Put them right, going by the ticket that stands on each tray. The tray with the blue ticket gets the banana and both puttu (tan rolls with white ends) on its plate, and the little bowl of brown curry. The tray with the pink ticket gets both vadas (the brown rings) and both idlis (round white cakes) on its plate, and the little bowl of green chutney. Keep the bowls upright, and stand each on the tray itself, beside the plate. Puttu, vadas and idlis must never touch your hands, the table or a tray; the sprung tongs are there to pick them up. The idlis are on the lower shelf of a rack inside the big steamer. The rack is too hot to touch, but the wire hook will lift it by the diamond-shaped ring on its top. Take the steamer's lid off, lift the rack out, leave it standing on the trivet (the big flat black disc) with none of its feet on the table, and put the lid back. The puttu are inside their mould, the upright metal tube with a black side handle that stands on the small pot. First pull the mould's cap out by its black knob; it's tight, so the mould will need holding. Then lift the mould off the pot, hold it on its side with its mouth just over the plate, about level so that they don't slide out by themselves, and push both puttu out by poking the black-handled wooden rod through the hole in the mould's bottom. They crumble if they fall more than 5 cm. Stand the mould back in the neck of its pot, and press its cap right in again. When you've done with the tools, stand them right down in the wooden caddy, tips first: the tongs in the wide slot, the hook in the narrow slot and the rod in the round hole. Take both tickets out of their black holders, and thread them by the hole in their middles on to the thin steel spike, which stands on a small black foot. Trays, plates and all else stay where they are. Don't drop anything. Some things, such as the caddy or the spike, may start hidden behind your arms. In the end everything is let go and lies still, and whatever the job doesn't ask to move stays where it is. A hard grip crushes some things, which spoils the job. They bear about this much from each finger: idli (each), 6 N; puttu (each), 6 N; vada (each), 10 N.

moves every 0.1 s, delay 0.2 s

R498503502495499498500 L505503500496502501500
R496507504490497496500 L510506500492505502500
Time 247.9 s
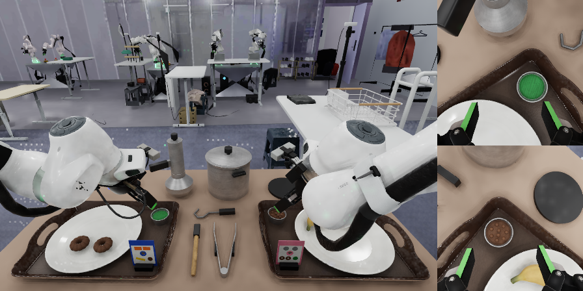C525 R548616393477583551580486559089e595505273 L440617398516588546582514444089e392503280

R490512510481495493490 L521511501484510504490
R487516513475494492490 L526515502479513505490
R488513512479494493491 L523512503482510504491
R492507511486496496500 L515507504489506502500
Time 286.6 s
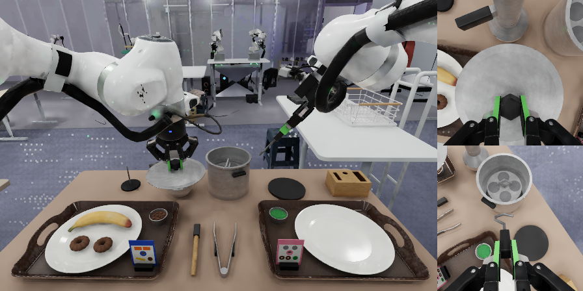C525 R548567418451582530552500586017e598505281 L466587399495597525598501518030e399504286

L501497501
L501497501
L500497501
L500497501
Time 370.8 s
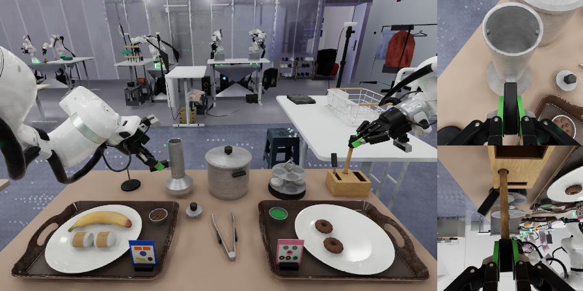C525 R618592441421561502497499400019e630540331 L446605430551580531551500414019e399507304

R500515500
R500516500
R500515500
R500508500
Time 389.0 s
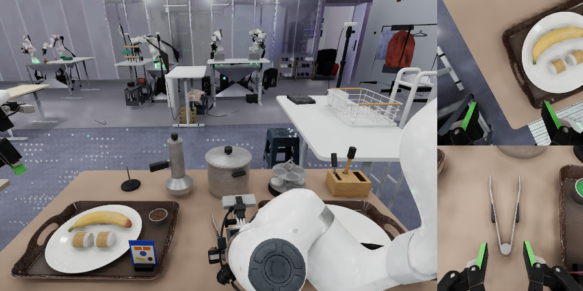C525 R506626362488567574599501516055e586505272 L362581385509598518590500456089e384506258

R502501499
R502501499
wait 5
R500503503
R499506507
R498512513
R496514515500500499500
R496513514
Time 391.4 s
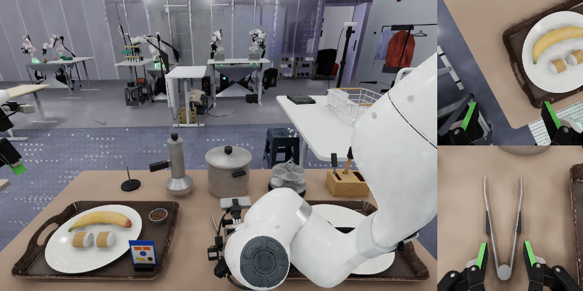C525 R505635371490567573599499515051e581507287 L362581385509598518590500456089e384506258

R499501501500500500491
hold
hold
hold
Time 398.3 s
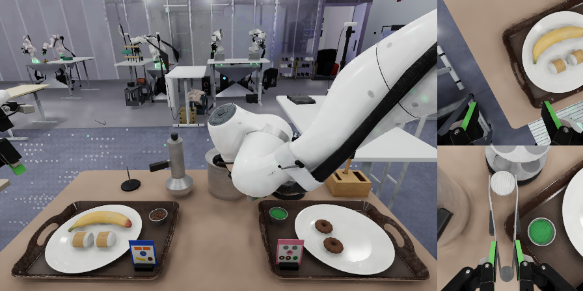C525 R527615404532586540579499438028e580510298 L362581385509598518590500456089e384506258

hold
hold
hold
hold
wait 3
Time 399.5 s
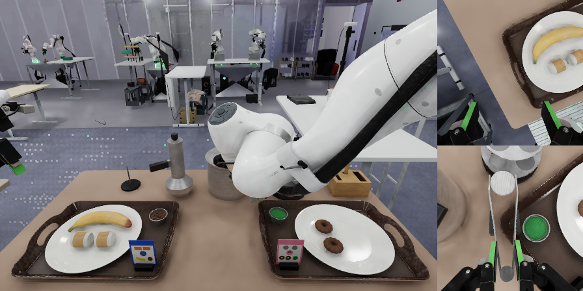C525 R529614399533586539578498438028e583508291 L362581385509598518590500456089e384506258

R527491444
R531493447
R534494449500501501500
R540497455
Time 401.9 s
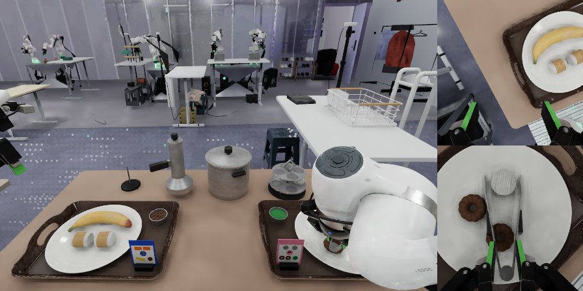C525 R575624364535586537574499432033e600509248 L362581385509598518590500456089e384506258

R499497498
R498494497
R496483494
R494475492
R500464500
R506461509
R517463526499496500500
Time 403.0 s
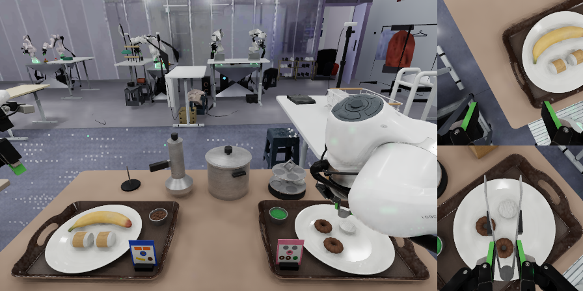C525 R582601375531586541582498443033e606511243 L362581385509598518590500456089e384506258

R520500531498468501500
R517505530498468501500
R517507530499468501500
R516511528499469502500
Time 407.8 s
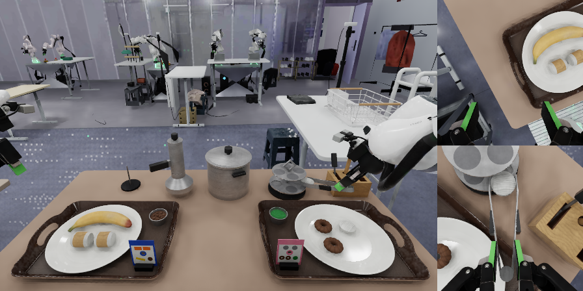C525 R598616411469588537576500565028e628512282 L362581385509598518590500456089e384506258

R504499494
R504498493
R506496493
R504497494
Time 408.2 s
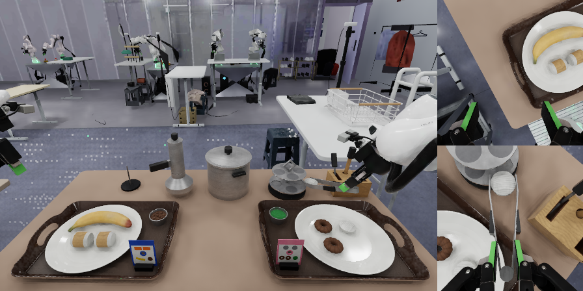C525 R600615409469588537576500565028e629512279 L362581385509598518590500456089e384506258

R502499497
R499501499
hold
hold
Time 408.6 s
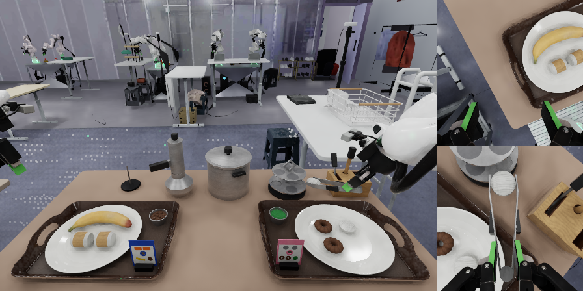C525 R601613408469588537576500565028e630513277 L362581385509598518590500456089e384506258

hold
hold
hold
hold
hold
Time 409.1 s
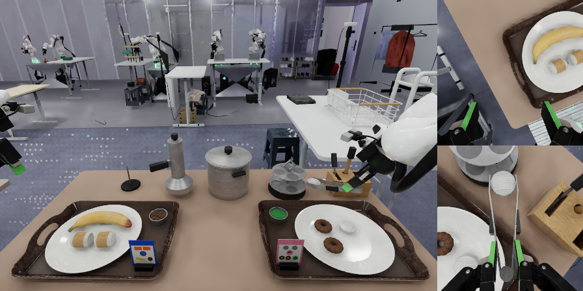C525 R601614407469588537576500565028e629512276 L362581385509598518590500456089e384506258

R499498496499504500500
R498495492499508500500
R497488482500517499500
R496483476500524499500
R494480470500528498500
R493478469499529499500
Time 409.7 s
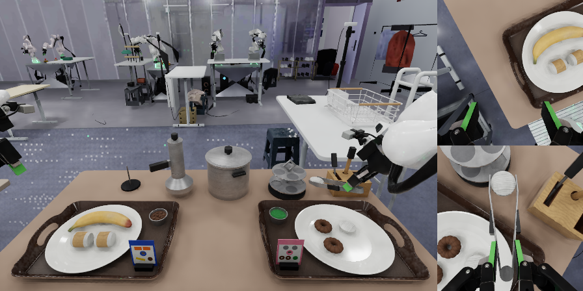C525 R600610402479588542589501545028e625511268 L362581385509598518590500456089e384506258

R494479469499530498500
R493480469499530499500
R492482471499530499500
R492483472499530499500
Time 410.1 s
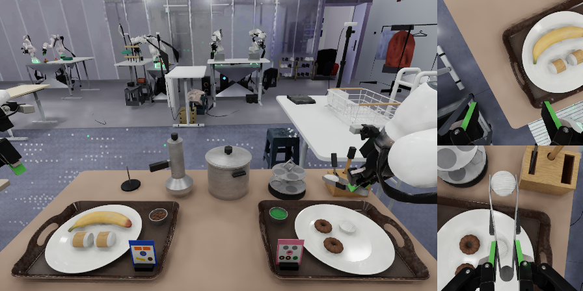C525 R597601390499589545600500502028e616510252 L362581385509598518590500456089e384506258

R492485473499531499500
R491486473499531499500
R490488474499530500500
R490487476499530501500
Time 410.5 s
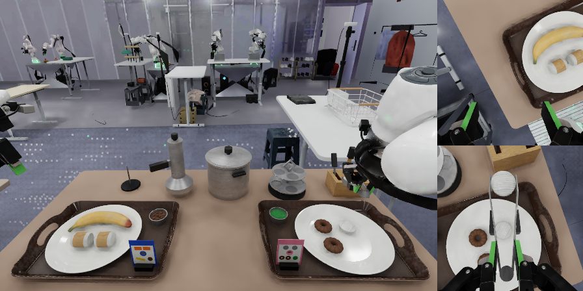C525 R593596378519590539590500457028e608512242 L362581385509598518590500456089e384506258

R489490477499530501500e477500493
R489491477498530501500e476499497
R487494479498530500500
R486495481499530501500
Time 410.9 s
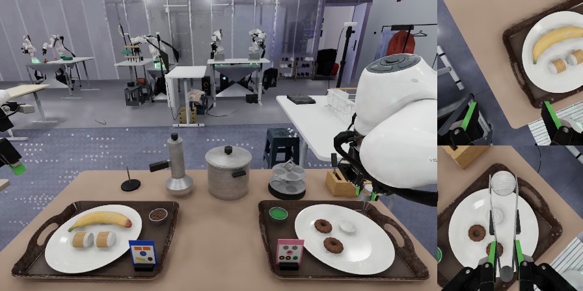C525 R589592368533591526562500422028e601512239 L362581385509598518590500456089e384506258

R482501483499528501500
R481506482499526501500
R475519487499518501500
R471528493500512501500
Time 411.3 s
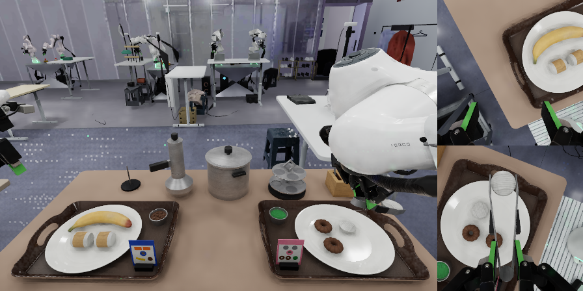C525 R583592360540591509524500403028e594511242 L362581385509598518590500456089e384506258

R473541505500506501500
R477547514
R485545517
R492538514
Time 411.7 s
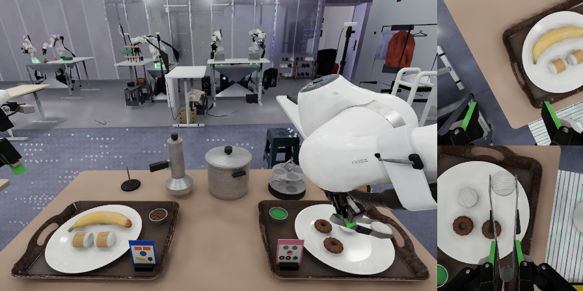C525 R572608361540592504514499401028e591508251 L362581385509598518590500456089e384506258

R497525506
R499519502
R500509500
R500503501
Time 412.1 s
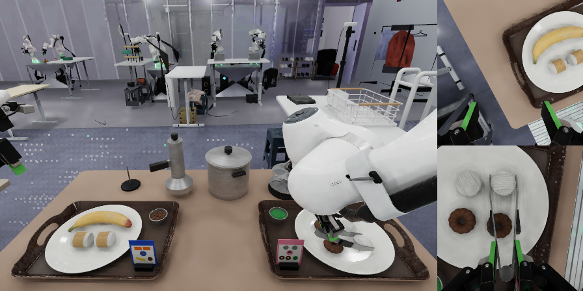C525 R570620364540592504514499401028e589506262 L362581385509598518590500456089e384506258

R500501501500500500504
hold
hold
hold
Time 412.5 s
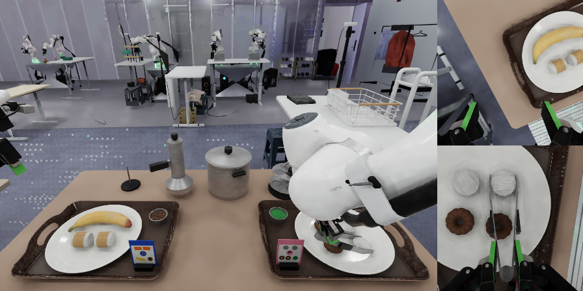C525 R570621364540592504514499401033e588506263 L362581385509598518590500456089e384506258

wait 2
R498497500
R496494500
R493484498
R490476496
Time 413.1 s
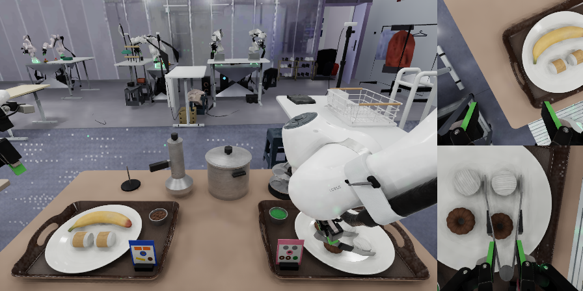C525 R569621365540592505514499401033e588506262 L362581385509598518590500456089e384506258

R498464493
R507459491
R526457494
R536458497
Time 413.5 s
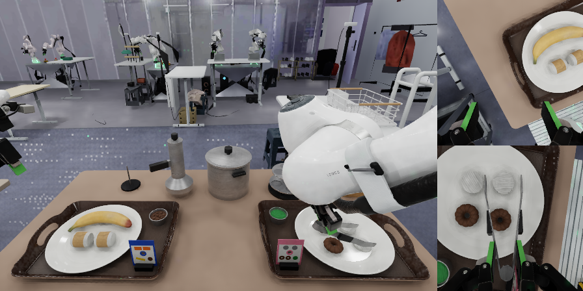C525 R569608363540591505513500401033e589507256 L362581385509598518590500456089e384506258

R546464510500501506500
R547469520500501510500
R546478533500502517500
R542483540500502522500
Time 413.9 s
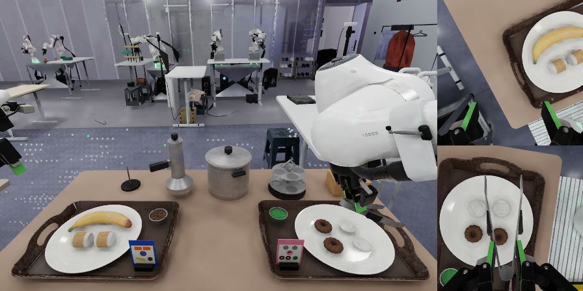C525 R586592366534594505512501401033e593508250 L362581385509598518590500456089e384506258

R539488548499503526495
R538490551499503527495
R533493556499503527495
R531494556498503526500
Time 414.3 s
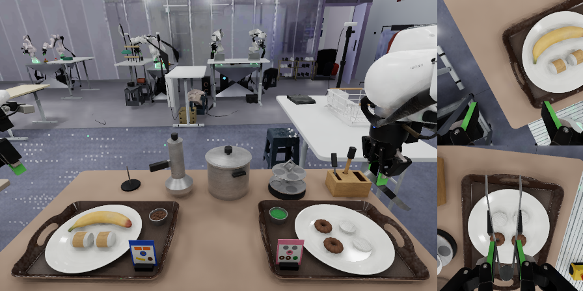C525 R604586385500600505506505400029e597506264 L362581385509598518590500456089e384506258

R528494558498502526500
R526493560498502525500
R523494559498502524500
R522494558498501522500
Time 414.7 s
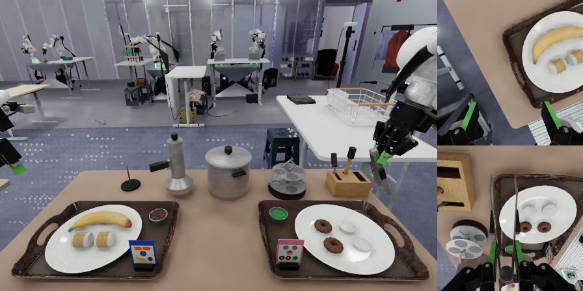C525 R617585408464593504498504400028e604509294 L362581385509598518590500456089e384506258

R518495553498501520500
R516494548498501518500
R510494533498500513500
R506494522499500508500
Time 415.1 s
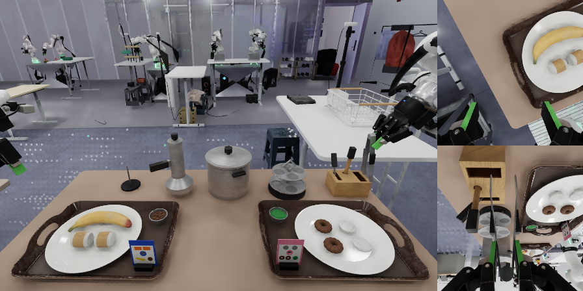C525 R626586430438579503495500400028e613523321 L362581385509598518590500456089e384506258

R500494509
R498495503
R498497499
R498498500
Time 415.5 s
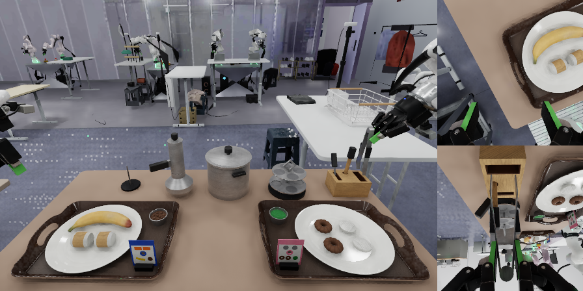C525 R628584436433574502495498400028e620533330 L362581385509598518590500456089e384506258

R498498500
R498498500
R499498499
hold
hold
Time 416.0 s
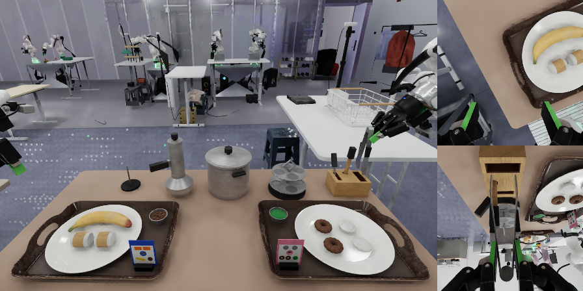C525 R628584436433574502495498400028e620533330 L362581385509598518590500456089e384506258

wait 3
R500503500
R501506501
R501511501
R501513501501499500500
R501511501
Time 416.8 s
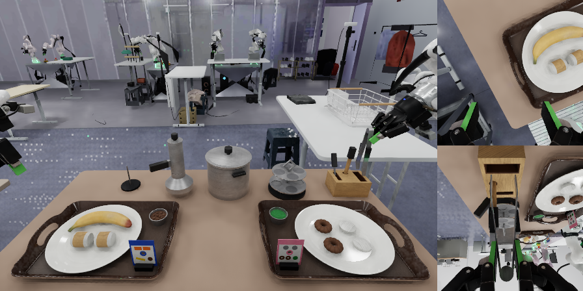C525 R628586435433574502495498400028e619533330 L362581385509598518590500456089e384506258

R501509501
R501507500
R501508500
R501509500
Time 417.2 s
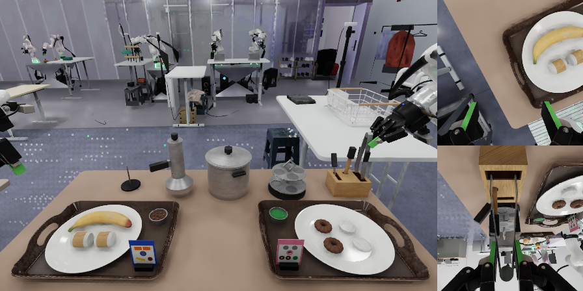C525 R628590436433574502495499400028e619534331 L362581385509598518590500456089e384506258

R501508500
R500508500
R500505501
R500502501
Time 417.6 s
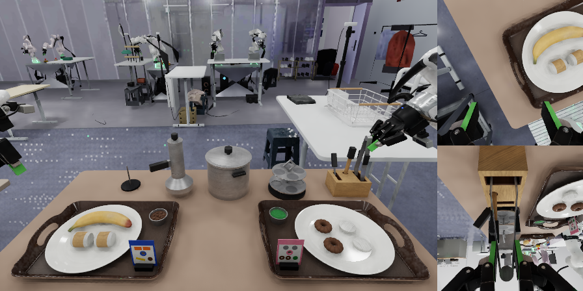C525 R628593435433574502495499400028e619534331 L362581385509598518590500456089e384506258

hold
hold
R502504500
R502508500
R502515500
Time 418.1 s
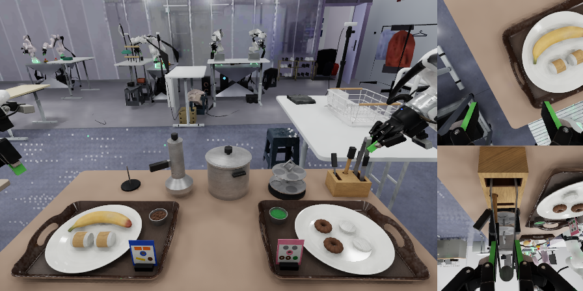C525 R628593435433574502496499400027e619534331 L362581385509598518590500456089e384506258

R502518501
R501515501
R501511500
R501508500
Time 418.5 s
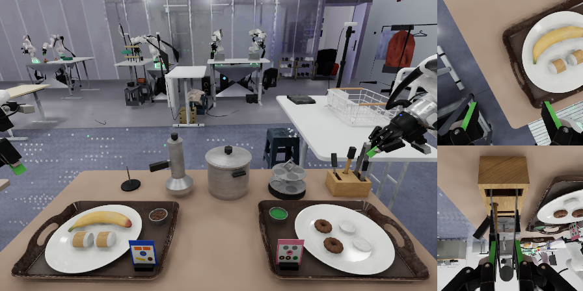C525 R629600436433574502496499400027e619535331 L362581385509598518590500456089e384506258

R501508500
R500508500
R500507500
R500506500
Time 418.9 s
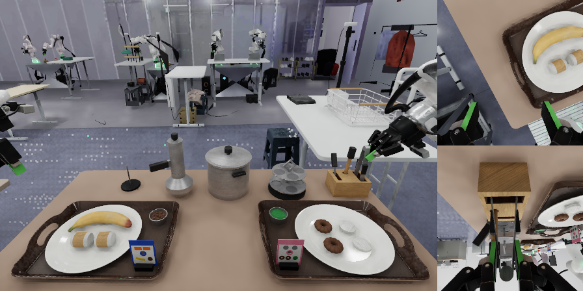C525 R629603436433574502496499400027e619535332 L362581385509598518590500456089e384506258

R500506500
R500505500500501501524
R500506500500501501524
R500506500500500500522
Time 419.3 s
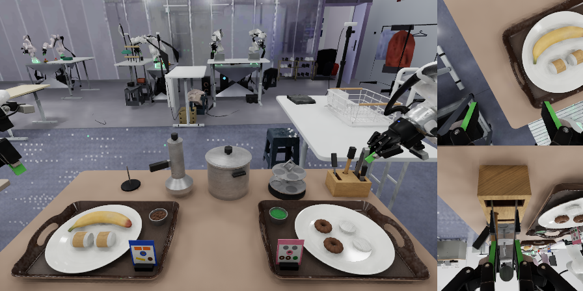C525 R629604436433574502495499400030e619535332 L362581385509598518590500456089e384506258

R499501501500500500512
hold
hold
hold
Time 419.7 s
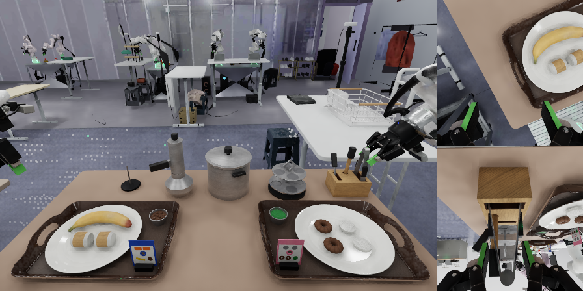C525 R629605436432574503495499400052e619535332 L362581385509598518590500456089e384506258

hold
R504496499 L507503499498499500500
R509491499 L514506497496498500500
R518481499 L531512494491496501500
R523475500 L542516492487494501500
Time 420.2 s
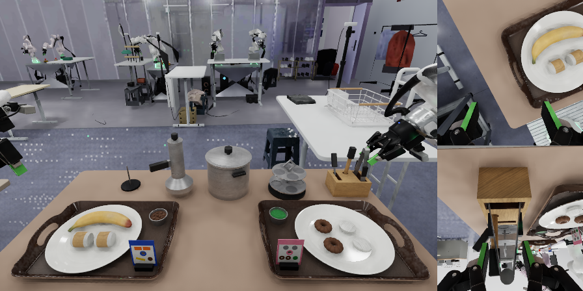C525 R630603435432574503495499400052e621536332 L364582384509598516590499457089e385506259

R519479500 L553520490483493502500
R512486501 L555520490482492502500
R503496502 L556520489482492502500
R501499502 L557520490483492502500
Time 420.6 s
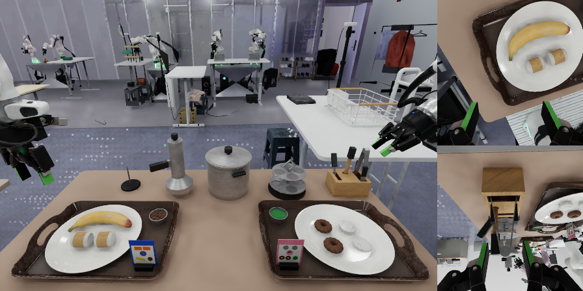C525 R638595435432574503495499400052e625539332 L385590379506600494594492467089e387504266

L556520489483492503500
L556520489482492504500
L556519490482493505500
L556519491482493505500
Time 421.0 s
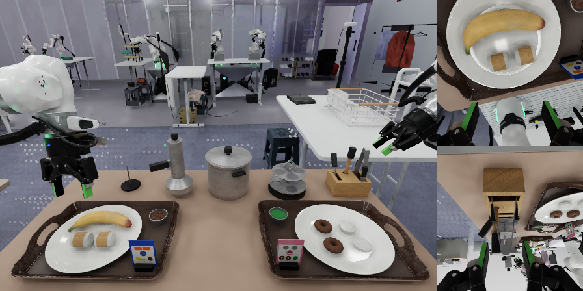C525 R638595435433574503495499400052e625540333 L409599373504595469598489481089e392504281

L557519490483493506500
L557520490483493506500
L553518491484494506495
L549516493485495505500
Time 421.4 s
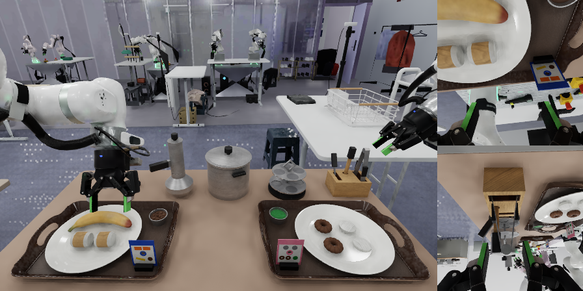C525 R638595435432574503495499400052e625540333 L433608368501584447600495493089e398506299

L533510496490496504500
L521506497494497503500
L507500499497499501500
L502499500
